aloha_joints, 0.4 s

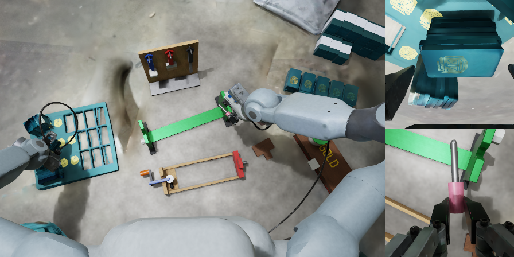R joints 25 45 -98 100 101 -35 17, 434 -169 208, 16 17 -97, 65 -76 -2, 16. L joints -14 -20 110 -83 29 12 26, 357 585 114, 27 32 -91, -78 62 -1, 100. Camera 126 -12 1329, 23 -1 -97, -3 -100 0
[-0.245, -0.345, 1.916, -1.456, 0.512, 0.212, 0.448, 0.99, 0.436, 0.777, -1.704, 1.753, 1.764, -0.606, 0.289, 0.16]

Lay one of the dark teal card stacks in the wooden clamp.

[-0.245, -0.345, 1.916, -1.456, 0.512, 0.212, 0.448, 1.00, 0.575, 0.846, -1.900, 1.560, 1.388, -0.509, -0.219, 0.00]
